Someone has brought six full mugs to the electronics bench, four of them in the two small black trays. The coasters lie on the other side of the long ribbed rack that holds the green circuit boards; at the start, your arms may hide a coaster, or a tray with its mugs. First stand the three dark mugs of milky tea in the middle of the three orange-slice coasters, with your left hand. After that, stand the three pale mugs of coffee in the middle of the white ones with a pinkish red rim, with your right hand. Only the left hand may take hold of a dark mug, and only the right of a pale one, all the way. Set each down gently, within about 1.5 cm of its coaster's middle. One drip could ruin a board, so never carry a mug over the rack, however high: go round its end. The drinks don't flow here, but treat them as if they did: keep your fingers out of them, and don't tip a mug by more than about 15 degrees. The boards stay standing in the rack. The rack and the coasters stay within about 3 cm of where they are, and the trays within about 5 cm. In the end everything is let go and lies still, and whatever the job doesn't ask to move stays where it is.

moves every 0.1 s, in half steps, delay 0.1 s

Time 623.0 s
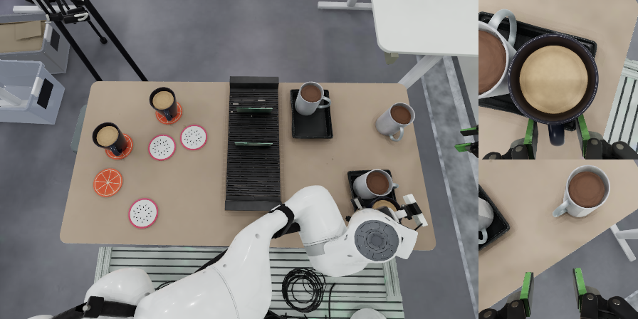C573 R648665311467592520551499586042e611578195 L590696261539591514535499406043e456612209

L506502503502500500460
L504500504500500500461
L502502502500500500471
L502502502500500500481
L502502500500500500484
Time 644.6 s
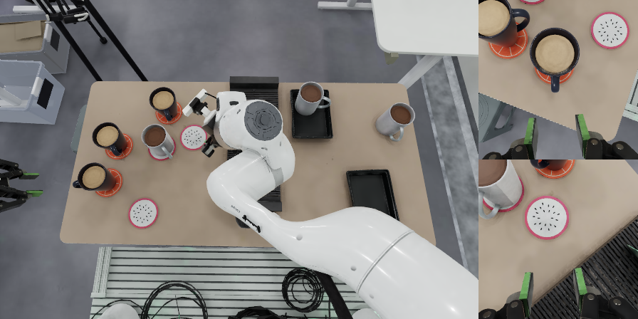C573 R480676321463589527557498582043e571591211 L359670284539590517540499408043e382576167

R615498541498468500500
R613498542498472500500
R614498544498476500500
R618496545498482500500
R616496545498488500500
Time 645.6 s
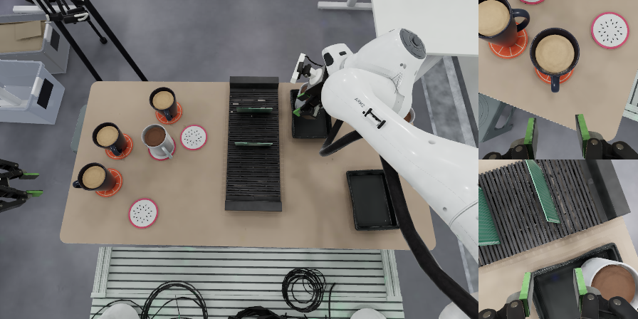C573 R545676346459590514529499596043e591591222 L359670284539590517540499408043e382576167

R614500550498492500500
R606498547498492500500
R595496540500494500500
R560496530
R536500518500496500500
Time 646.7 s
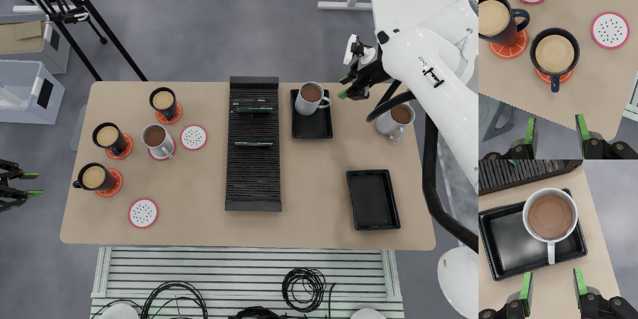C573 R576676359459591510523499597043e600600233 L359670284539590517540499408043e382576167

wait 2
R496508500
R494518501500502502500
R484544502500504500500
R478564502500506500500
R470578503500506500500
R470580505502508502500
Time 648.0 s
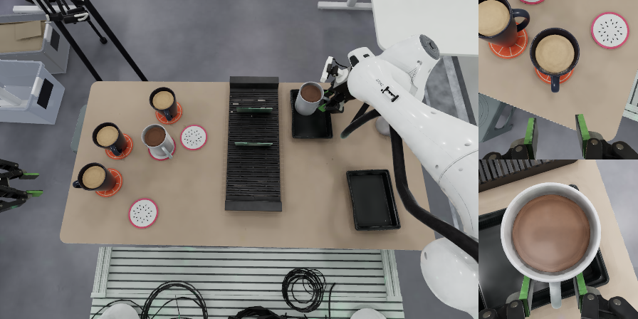C573 R568699360459591512528499596043e597605237 L359670284539590517540499408043e382576167

R494502503500500500460
R496498502500500500461
R498500500500500500470
R500500500500500500479
R498500500500500500488
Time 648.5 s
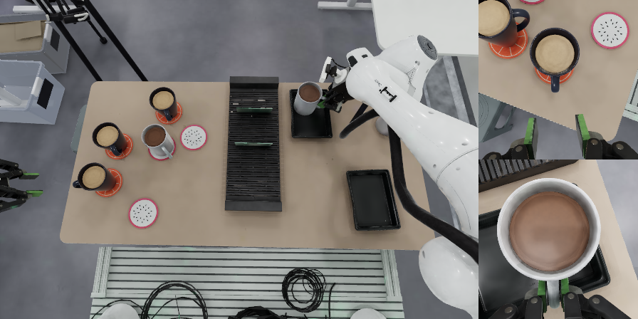C573 R567699360459591512527500596011e597605237 L359670284539590517540499408043e382576167

R500500500500500500490
R500500500500500500490
R500492500500500500490
R500486500
R500466500
R500446502
R500436500
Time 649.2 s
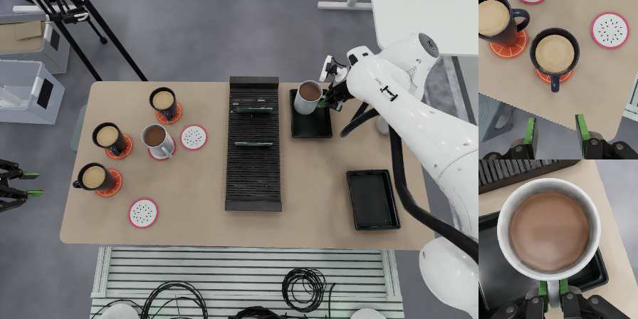C573 R567696361459591512527499596010e597605237 L359670284539590517540499408043e382576167

R500442498
R500462500
R502474500
R502486500
R502490500
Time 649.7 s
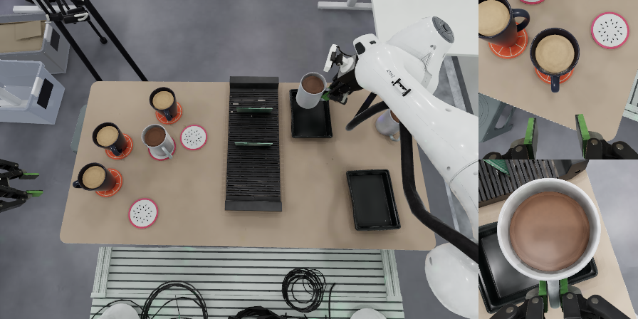C573 R567687361459591512527500596010e597602235 L359670284539590517540499408043e382576167

R500492500
R500492500
R500492500
R500492500
R500492500
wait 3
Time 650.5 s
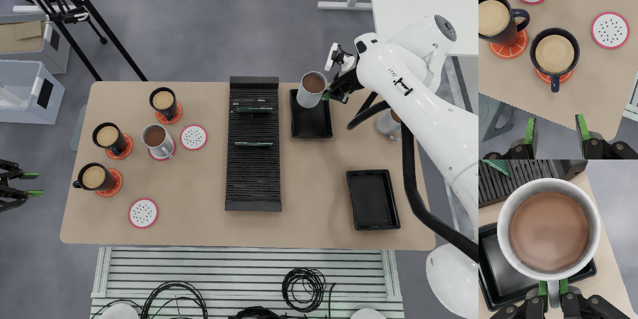C573 R567686361459591512527500596010e597601234 L359670284539590517540499408043e382576167

hold
R499500488
R497500476
R494500446500496500490
R490500425502492500490
R488500393502488500490
R486500377502488502490
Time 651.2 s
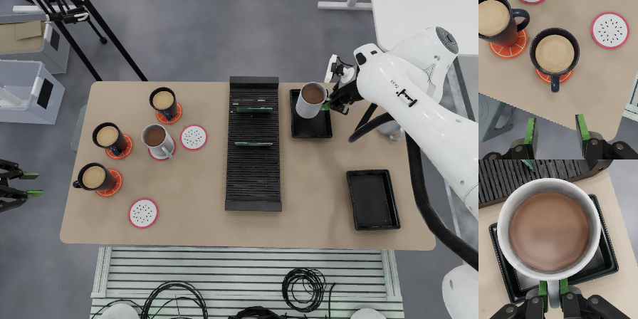C573 R566686349459591510523500597010e598594226 L359670284539590517540499408043e382576167

R489500366500488502490
R493500368502488502490
R498500369502488500490
R499500367502488500490
R503500367500488500490
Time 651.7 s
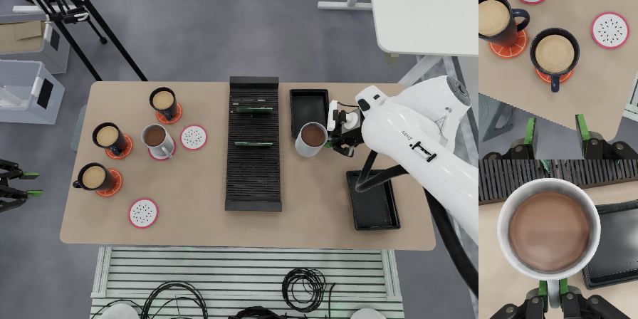C573 R563685315458591505511500599010e598580201 L359670284539590517540499408043e382576167

R507500368500490502490
R509500368502488502490
R507500366502488502490
R493498368500488502490
R484498371500488502490
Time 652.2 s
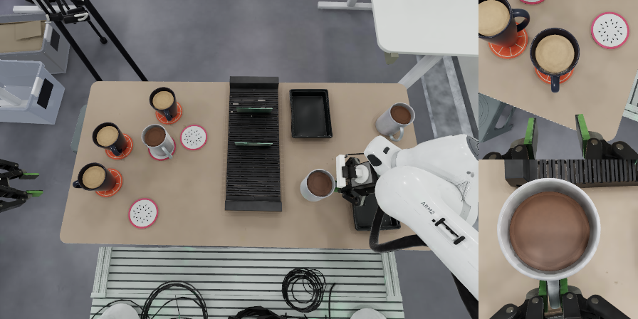C573 R565686280458591500500500600010e600575172 L359670284539590517540499408043e382576167

R456498380500490502490
R439502384502490502490
R409502405502498500490
R395502425500506500490
R378502453500510502490
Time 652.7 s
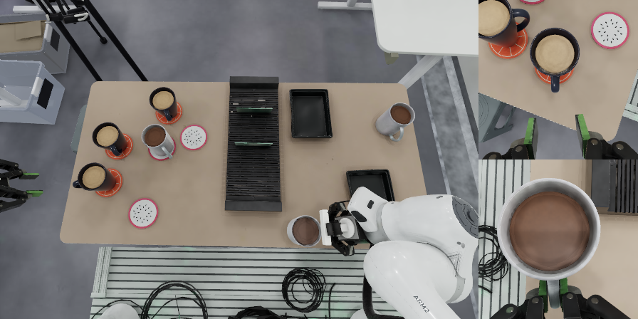C573 R550686251458591497493500600010e603579147 L359670284539590517540499408043e382576167

R372502468500510502490
R370502488502510502490
R365502497500510502490
R366502507500510502490
R368504511500510500490
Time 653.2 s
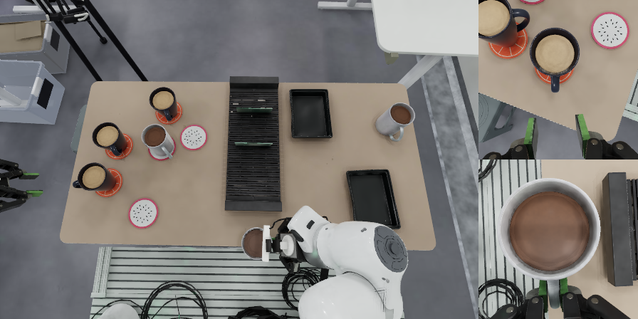C573 R517687245458591501501499600010e601578153 L359670284539590517540499408043e382576167

R367502519500510500490
R368502529500510500490
R377502552500514502490
R385504569500518500490
R407502589502528500490
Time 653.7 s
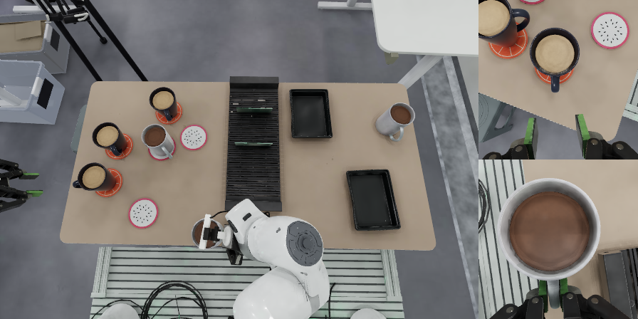C573 R484688251458590505512500599010e588577177 L359670284539590517540499408043e382576167

R423502601502534500490
R455502620502538500490
R472502630500540498490
R481500639502538498490
R479500633502536498490
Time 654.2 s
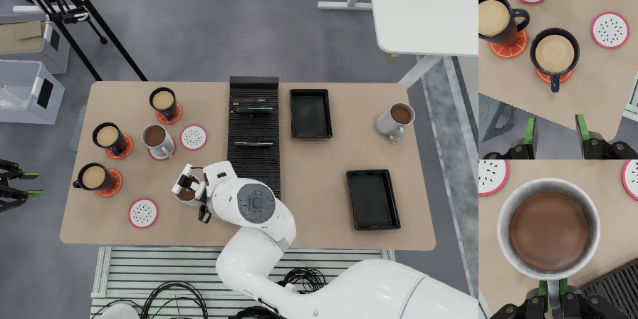C573 R470689280462591518544500590010e579584203 L359670284539590517540499408043e382576167

R474502628502532500490
R474504632502530500490
R474502626502528500490
R473502618502524498490
R477510587502516498490
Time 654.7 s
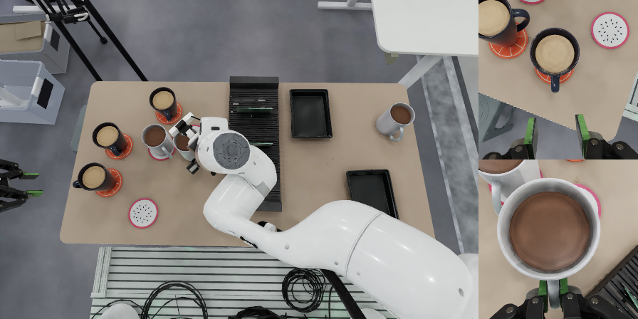C573 R465689313469590529568500573010e569596219 L359670284539590517540499408043e382576167

R483518568502512500490
R490534535500506500490
R494542519502504500490
R494534505
R496522502
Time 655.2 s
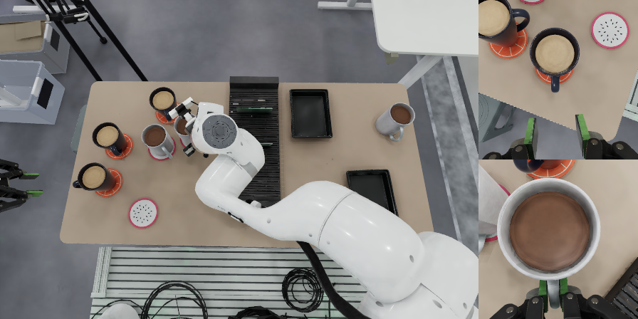C573 R462697325472591531574500567010e563606226 L359670284539590517540499408043e382576167

R498512502
R500512502
R498510502
R498508502
R498508502
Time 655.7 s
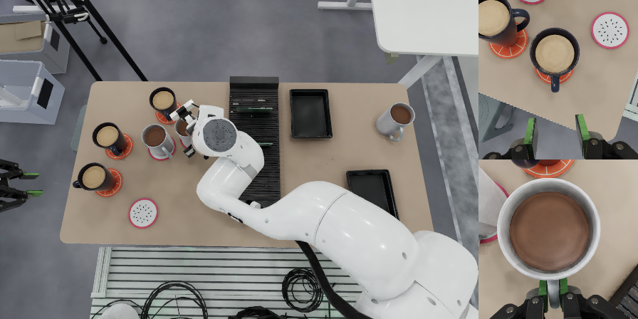C573 R462699325471591532574500567010e562607226 L359670284539590517540499408043e382576167

R498508502
R498508502
R498508502
R498506500
R498506500
R500502500500500500532
R502498498500500500532
R502498498500500500531
R502500498500498498522
R502506498500498498513
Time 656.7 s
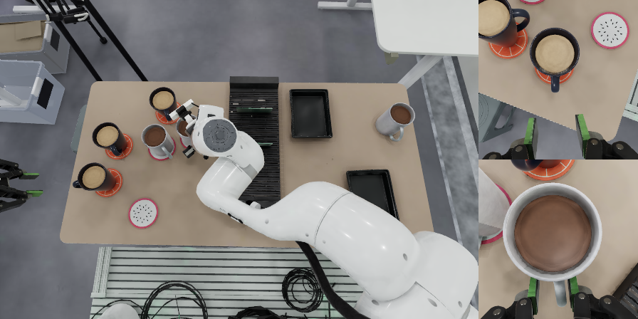C573 R462698325471590532574500567033e562607226 L359670284539590517540499408043e382576167

R502506498500500498505
R502506498
R502506498
R502504498
hold
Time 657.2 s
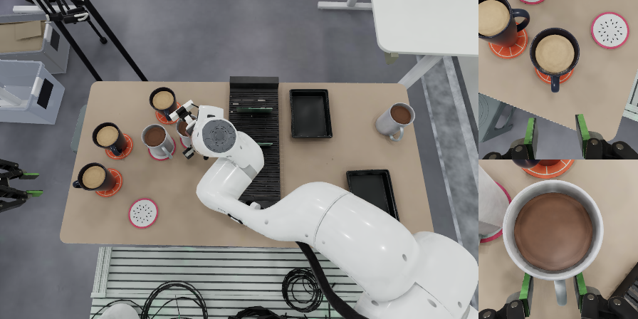C573 R463699325472591532574499567043e562607226 L359670284539590517540499408043e382576167

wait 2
R506488495
R509476489
R523440475
R534418464
R560408461498502500500
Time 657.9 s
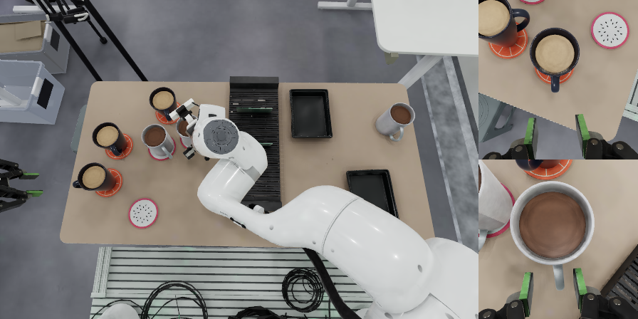C573 R465691322472590533574499567043e565602222 L359670284539590517540499408043e382576167

R579420465
R608454480498510500500
R624476490498516500500
R631496500498518500500
R627502502500516502500
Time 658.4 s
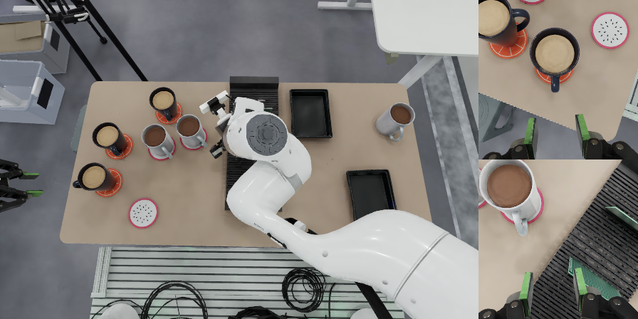C573 R490676317476591534580499560043e579586208 L359670284539590517540499408043e382576167

R629502504500516502500
R629502502500518500500
R629500502498518500500
R627500502500518500500
R629500502500518500500
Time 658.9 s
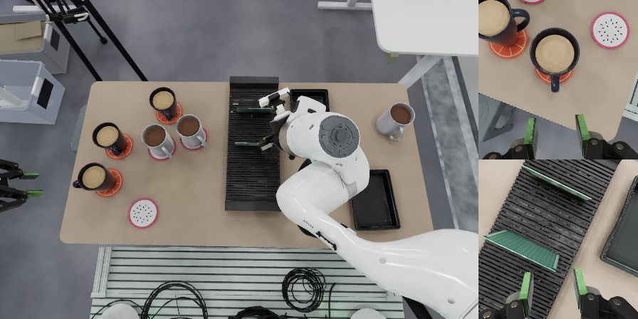C573 R525676319482591538589499545043e589579198 L359670284539590517540499408043e382576167

R627500502500518500500
R627500504500516500500
R627502506500516500500
R627502504500516500500
R625500504500516500500
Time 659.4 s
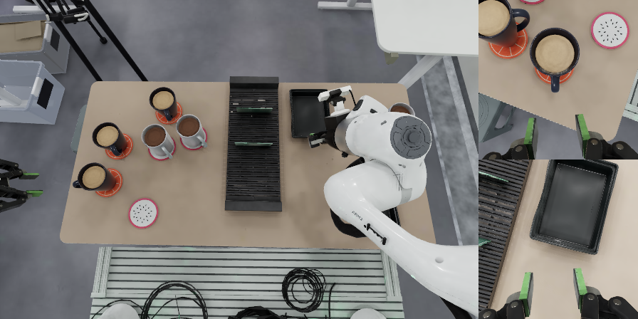C573 R559676321489591540596499529043e596577190 L359670284539590517540499408043e382576167

R627500504498516502500
R627502504498514502500
R627502506500514500500
R627500504500516500500
R625500504500516500500
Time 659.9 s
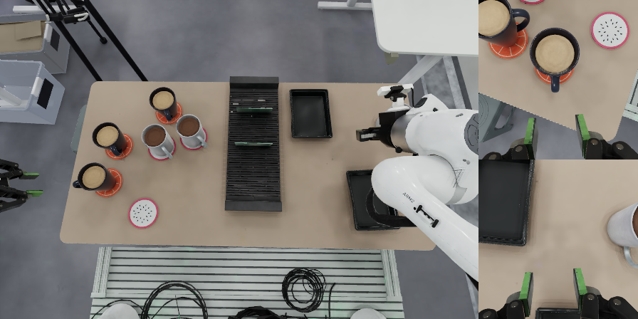C573 R594676323495591541599499513043e601576187 L359670284539590517540499408043e382576167

R627500506498516500500
R616500507498514500500
R602502509498512500500
R565502507500508500500
R541502504
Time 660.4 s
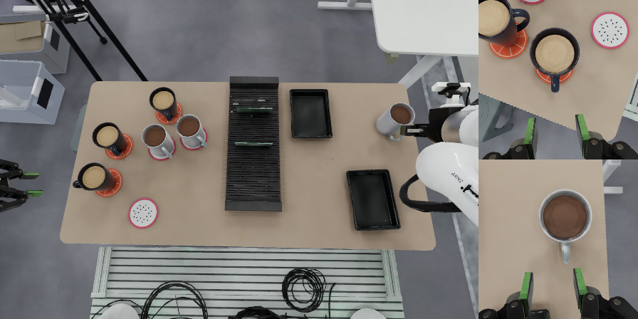C573 R624676324501591541600499499043e605576189 L359670284539590517540499408043e382576167

R510500503
hold
hold
hold
hold
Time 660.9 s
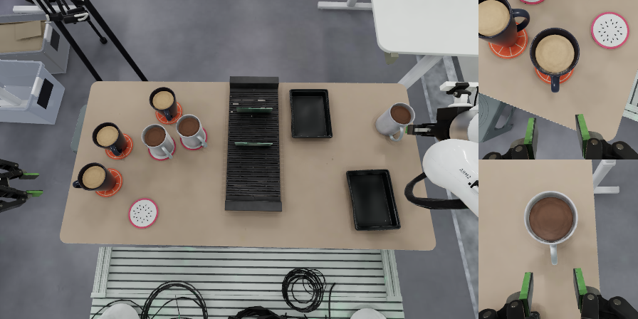C573 R628676324501591541600499499043e605577190 L359670284539590517540499408043e382576167

hold
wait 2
R500510502
R500520504
R502546514
R502566520
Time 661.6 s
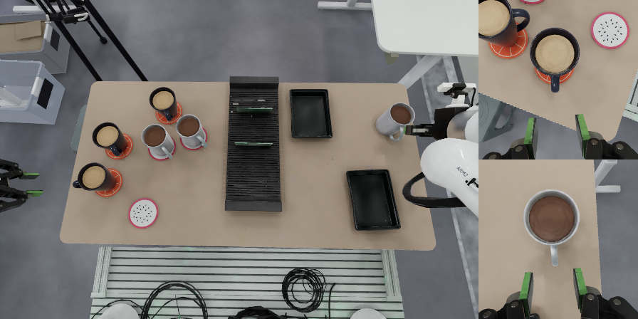C573 R627679325501591541600499499043e605577193 L359670284539590517540499408043e382576167

R501582526
R501582528
R499560526
R500542520
R501520512
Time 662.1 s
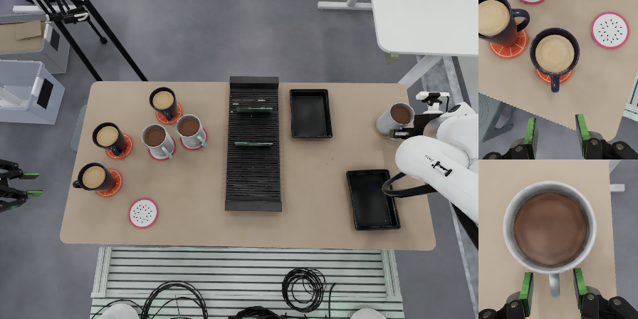C573 R628698330501591541600499499043e604582207 L359670284539590517540499408043e382576167

R501514506
R500506504500500500460
R499502506500500500460
R500498504500500500461
R500500502500500500470
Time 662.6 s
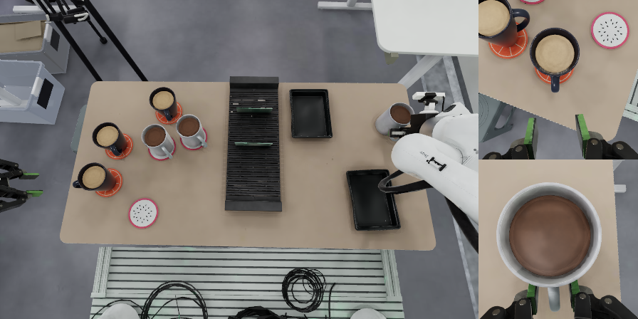C573 R628701332501591540600499499026e604583210 L359670284539590517540499408043e382576167

R500500502502500500479
R500500502502500500488
R500500500502500500490
R500500500500500500490
R500500500500500500490
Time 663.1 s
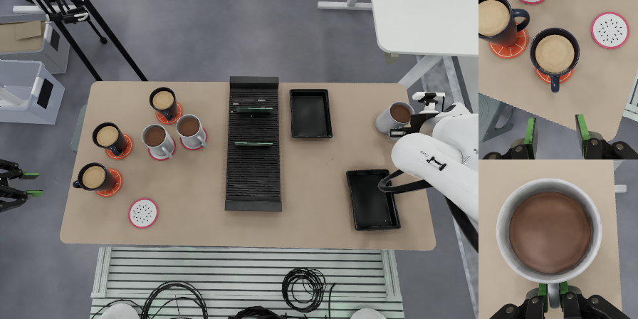C573 R628701332501591541600500499011e604583209 L359670284539590517540499408043e382576167

R500492500
R500484500
R500462500
R502440502
R502432500
R500438500
R500458500
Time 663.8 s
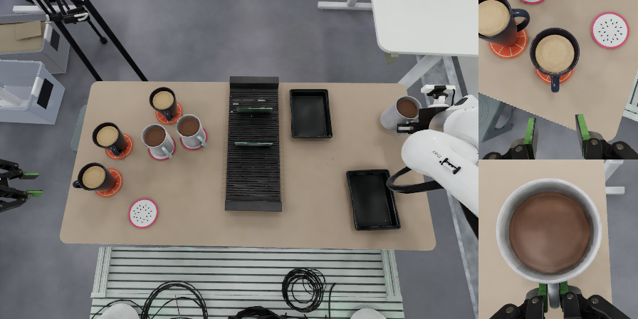C573 R628691332500591541600500499011e605581205 L359670284539590517540499408043e382576167

R500468502
R502484500
R500490500
R500492500
R500492502
